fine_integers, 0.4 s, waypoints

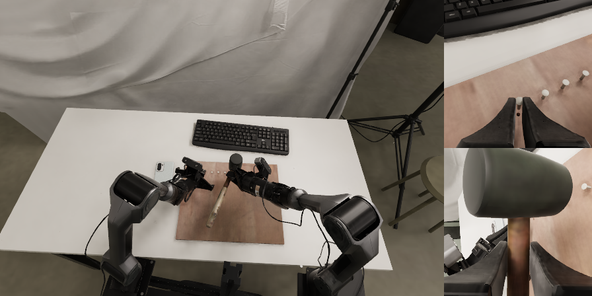R 325 -10 128, 54 67 -51, -17 -51 -84, 19. L 381 108 41, 72 -34 -61, -44 -90 -1, 6. Camera -104 15 946, 56 2 -83, 5 -100 1
32502,-990,12845,-20901,5151,-5110,1851,38056,10822,4123,25906,-5991,12806,562

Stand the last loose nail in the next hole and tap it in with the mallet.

32519,-1014,12818,-20939,5176,-5081,0,38256,10831,3923,25834,-5808,12987,0
